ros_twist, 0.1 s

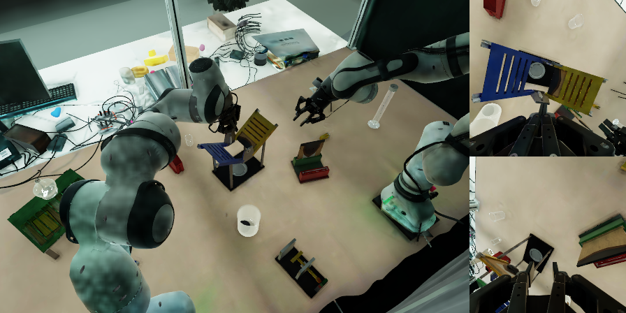R 438 -284 243, 21 48 -85, -76 -48 -45, 34. L 465 16 331, 2 -33 -94, 47 -83 30, 0. Camera -189 381 1154, 52 -29 -80, -49 -87 0

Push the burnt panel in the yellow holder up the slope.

right_twist: {linear: {x: 0.033, y: 0.020, z: 0.016}, angular: {x: 0.14, y: -0.18, z: 0.38}}
right_gripper: {position: 0.034}
left_twist: {linear: {x: 0.019, y: -0.032, z: -0.135}, angular: {x: 0.33, y: -0.08, z: -0.33}}
left_gripper: {position: 0.000}
